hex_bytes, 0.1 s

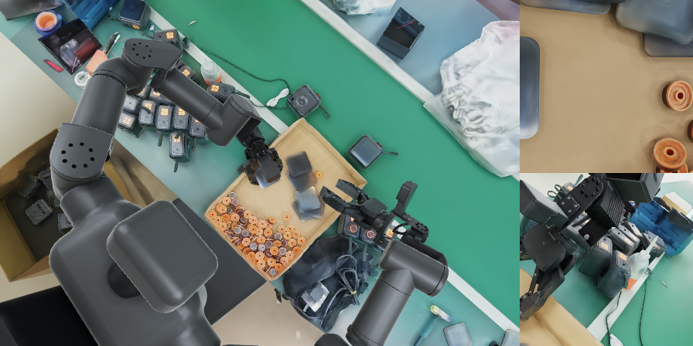R 188 970 112, -71 38 59, 63 71 30, 84. L 21 1191 164, 21 90 -38, -88 0 -47, 73. Camera 1209, 0 99 15, 100 0 0

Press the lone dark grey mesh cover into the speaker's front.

8008008008008008003758178017EF7FD80080E6D3
